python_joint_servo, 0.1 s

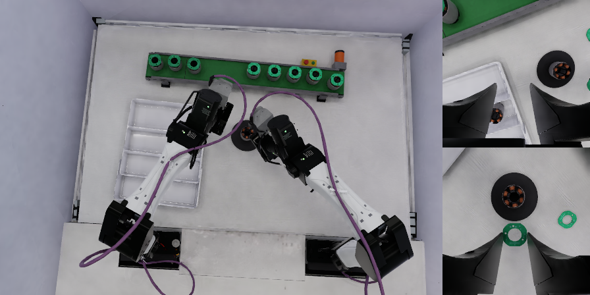R joints 36 101 68 -23 -7 -6, 331 -45 91, 40 44 -81, 70 -71 -4, 39. L joints -26 101 76 -25 -2 -2, 404 116 125, 59 -24 -77, -38 -92 -1, 56. Camera 159 77 1064, 15 1 -99, 5 -100 0
right.servo_j([0.626, 1.755, 1.195, -0.394, -0.121, -0.103])
right.gripper.move(0.039)
left.servo_j([-0.457, 1.765, 1.324, -0.440, -0.033, -0.041])
left.gripper.move(0.056)

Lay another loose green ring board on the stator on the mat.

right.servo_j([0.648, 1.766, 1.212, -0.328, -0.085, -0.091])
right.gripper.move(0.000)
left.servo_j([-0.427, 1.731, 1.265, -0.413, 0.009, 0.009])
